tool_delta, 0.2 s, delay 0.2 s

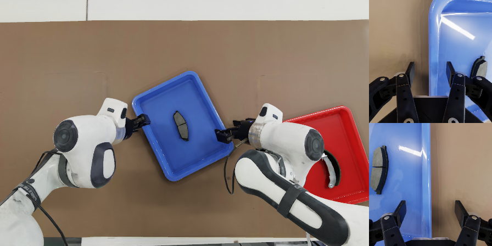R 135 833 75, -44 87 20, 85 34 41, 78. L -162 834 82, 31 94 16, 84 -34 42, 53. Camera 865, -1 99 11, 100 1 0

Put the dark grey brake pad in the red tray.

R517443466486499499510 L493488433500499501499
